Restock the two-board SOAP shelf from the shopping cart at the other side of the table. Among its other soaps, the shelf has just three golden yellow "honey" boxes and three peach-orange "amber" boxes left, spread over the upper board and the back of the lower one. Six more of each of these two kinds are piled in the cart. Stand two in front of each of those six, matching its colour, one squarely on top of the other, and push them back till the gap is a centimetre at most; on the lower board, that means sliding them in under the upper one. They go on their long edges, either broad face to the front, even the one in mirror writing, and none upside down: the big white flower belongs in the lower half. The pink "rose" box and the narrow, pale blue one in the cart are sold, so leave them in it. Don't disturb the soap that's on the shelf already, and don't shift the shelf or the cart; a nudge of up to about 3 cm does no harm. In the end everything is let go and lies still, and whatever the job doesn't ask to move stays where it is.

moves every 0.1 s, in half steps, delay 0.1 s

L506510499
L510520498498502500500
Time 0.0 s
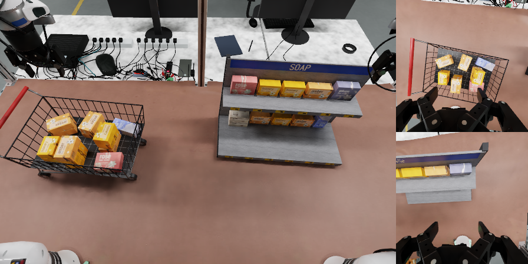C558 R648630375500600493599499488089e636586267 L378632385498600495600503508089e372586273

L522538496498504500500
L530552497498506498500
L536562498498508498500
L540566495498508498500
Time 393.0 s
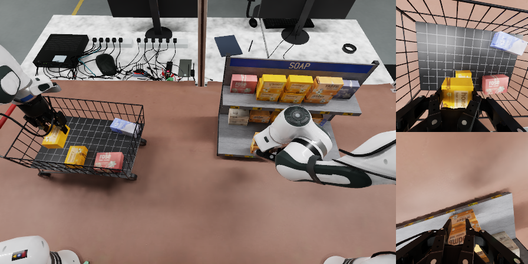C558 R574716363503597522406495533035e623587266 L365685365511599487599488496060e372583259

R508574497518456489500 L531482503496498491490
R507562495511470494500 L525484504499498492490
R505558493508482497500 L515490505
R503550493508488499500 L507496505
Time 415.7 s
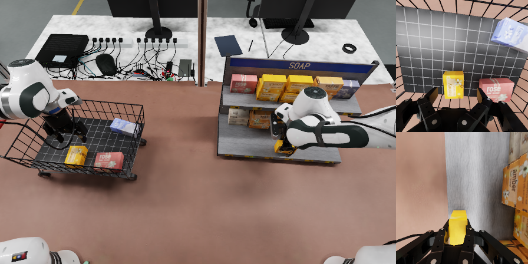C558 R597729375499600500507500600034e633593286 L375699362504598483600496498089e373584263

R504498499 L470516512500498510500
R504498499 L470516512500498510500
R506498499 L469516510498498511500
R506498499 L469516510498498511500
R506498499 L471516509498498511500
R506498499 L471516509498498511500
R506496499 L471514509500498510500
R504496499 L471514509500498510500
R504496499 L471514509500498510500
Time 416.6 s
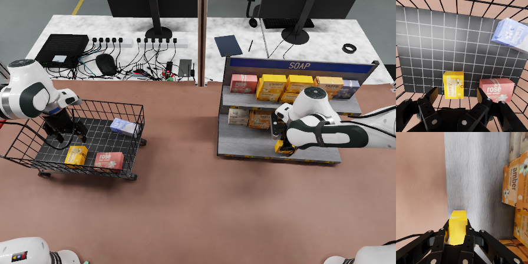C558 R597729375499600500508500600034e632593286 L375699362504598483600496498089e373584263

R502496500 L471514509500498510500
R502496500 L471514509500498510500
R502496500 L475514509499498508500
R502496500 L485512507
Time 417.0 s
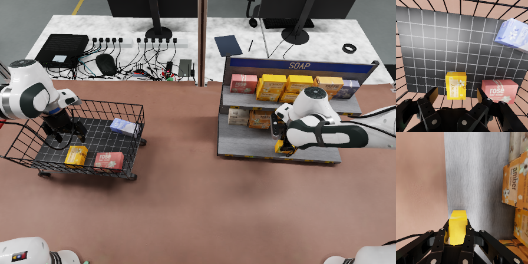C558 R597729375499600500508500600034e632593286 L373700362501599483600499499089e373584263

R502496500 L493506505
R502496500 L495502505
R502496500 L497498505
R502496500 L497498505
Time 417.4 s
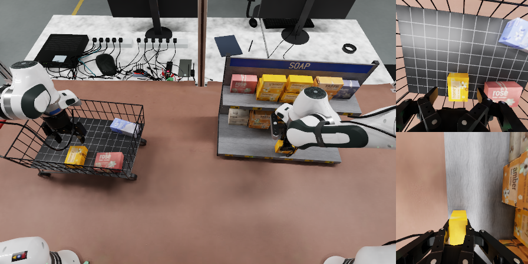C558 R597729376499600500508500600034e632593286 L372701362500598483600500499089e373584265

R502496500 L497498505
R502496498 L497498505
R502498498 L497498505
R501498496 L497498505
R503498495 L497498505
R503498495 L499498504
R503498495
R501498496
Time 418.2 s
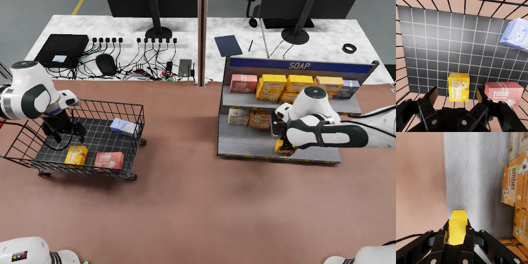C558 R597729376499600500508500600034e632593286 L371701363499599483600500499089e373584265

R501498496
R502498498
R502498498
R502498498
R502498498
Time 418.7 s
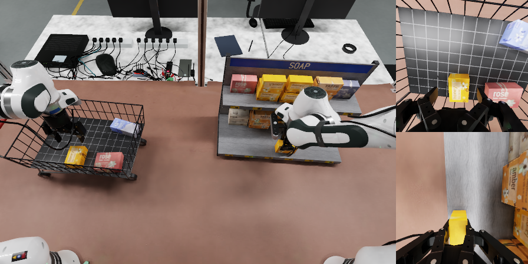C558 R597729376499600500508500600034e632593286 L372701363499599483600500499089e373584265

R502498498
R502498498
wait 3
R500502498 L499508494
R500508498 L499520492
R498512498 L500538490
R497518496 L499554486
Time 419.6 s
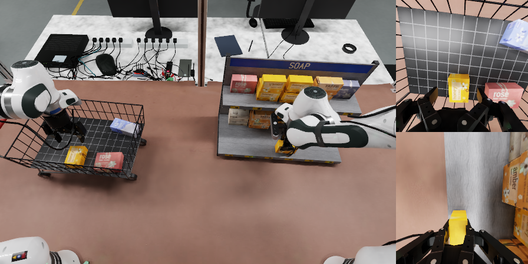C558 R597729375500600500508500600034e632593286 L371701363500598483600500499089e373584266

R495522497 L499562486
R495524497500500500490 L499564486
R495524497 L499558486
R495524497 L499552486
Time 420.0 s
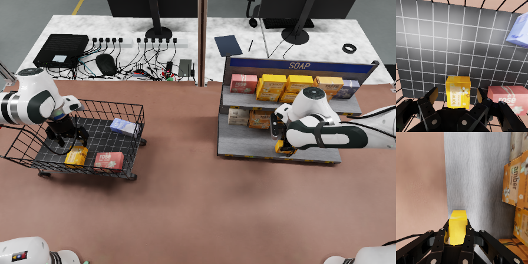C558 R597729375501600500508500600034e632593286 L371709362500598481600500499089e372585269

R493522497500500502534 L499548486
R494522499500500502534 L499544486
R494520499500500502534 L500536488
R494520499500500502525 L500530490
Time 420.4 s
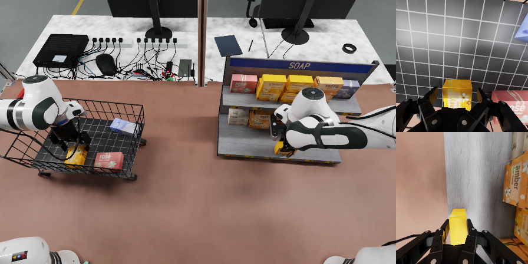C558 R598730375502600500507500600049e632594286 L371716361500598481600500499089e371585271

R494500499499500504512 L501520492
R494482499 L501514494
R496460499 L501510494
R495442497 L501508494
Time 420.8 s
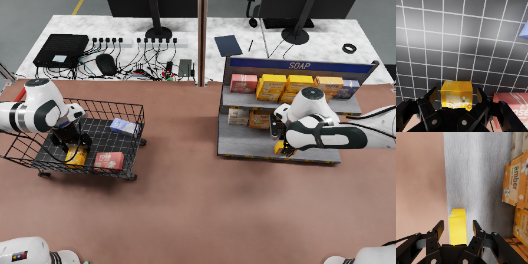C558 R598729376502600501507499600068e632593286 L371718360500598481600500499089e371586273

R493442493 L501508494502500500460
R490450490499500506500 L501508494502500500460
R490470488497500507500 L501506494502500500460
R490488488497498507500 L501506494502500500460
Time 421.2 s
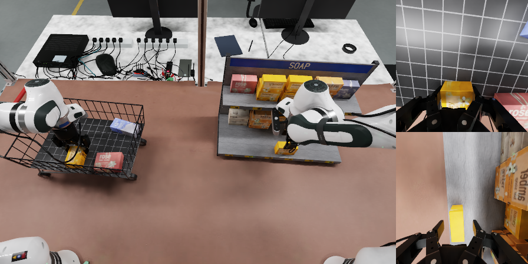C558 R598720377504600502508498600068e631591281 L371718360500598481600500499063e371586273

R490500488496498509500 L501506494502500500460
R490506488496498509500 L501506494502500500460
R490508488496498509500 L501484494502500500460
R490506490496498509500 L501460494
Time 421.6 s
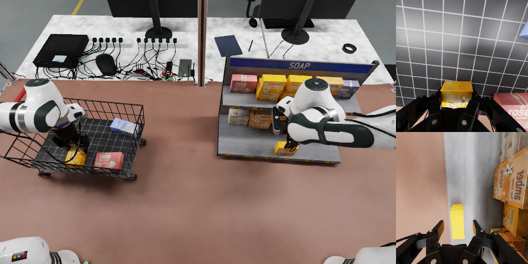C558 R598719376504600502508498600068e630591280 L371718360500598481600500499058e371586272

R490506490496498509500 L511432492504508497490
R490506490496498509500 L521406490505516495490
R490506490496498509500 L540396487509530492490
R490506490496498509500 L560396481510540488490
R492506491497500507500 L577404476511548484490
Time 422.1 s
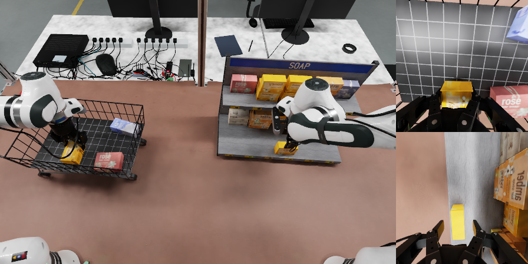C558 R598719376503600501508499600068e630591280 L372709362499599484600500492058e372585268

R495506493 L585412474511550482490
R497506494 L584420473513552479490
R497506494 L582424471513554479490
R497506494 L576430470511552480490
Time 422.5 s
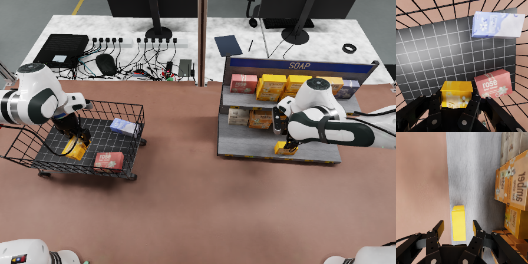C558 R597719376502600500508500600068e631591280 L383698362501599489594495468058e375583259

R497506496 L568436469509546482490
R498504498 L558444471509538482490
L552452472507532484490
L544458474505528485490
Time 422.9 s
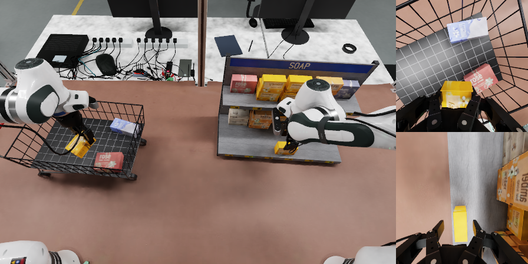C558 R597719375501600499508500600068e631591280 L391691361504600493585493448058e376583253

R499500504 L538462473506524487490
R499500504 L534466476504520487490
R499500504 L530468476504518487490
R499500504 L528468477502516487490
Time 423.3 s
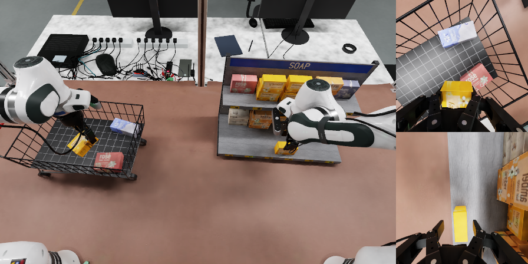C558 R597720375501600499508500600068e631591280 L395688361506600495579492439058e376583250

R499500504 L528468477502516487490
L530466476504516487490
L529466479504514487490
L525470479502510487490
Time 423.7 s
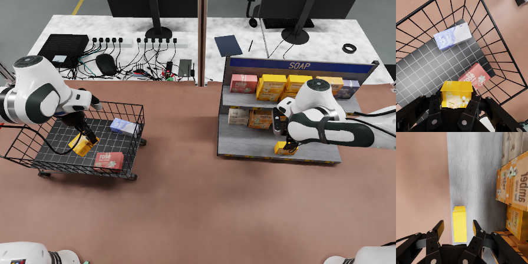C558 R597719375501600500508500600068e631591280 L396687360507600495575492435058e376583249

L521474480502508487490
L519476480500506490490
L517478481500506490490
L517478481500506490490
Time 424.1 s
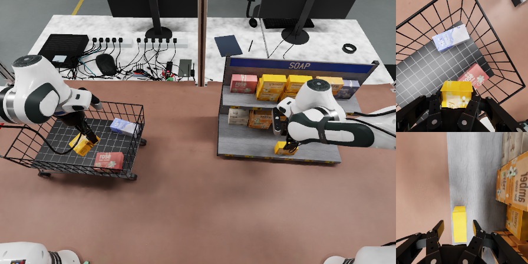C558 R597719375501600500508500600068e631591280 L397686360507600496574492433058e376583248

L517478481500506490490
L517478481500506490490
L517478481500506490490
L517478481500504490490
L513480483501504492490
L508484486
L506492491
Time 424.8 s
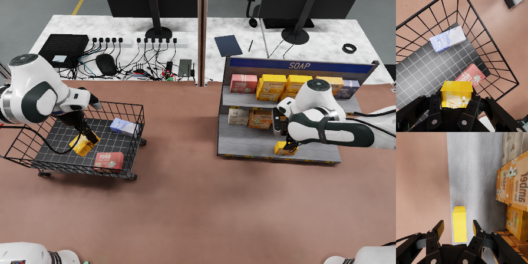C558 R597719375501600500508500600068e631591280 L399684359510599495573489432058e376583247

L504496491
L505498493
L505498493
L505498493
L505498493
L505498493
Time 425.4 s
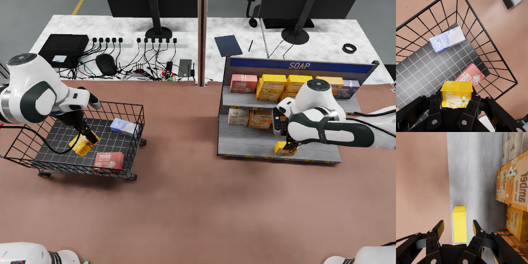C558 R597719375501600500508500600068e631591280 L399683358511599496572489432058e376583246

L503498493
L501498494
L501500494
L499502496
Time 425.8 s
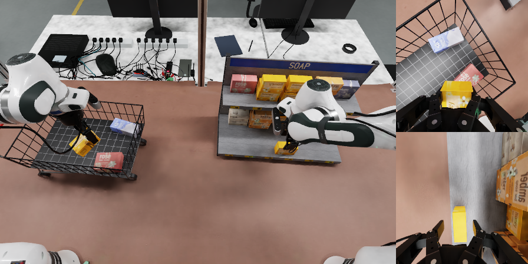C558 R597719375501600500508500600068e631591280 L399683358512599495572488432058e376584246

L499502496
hold
hold
hold
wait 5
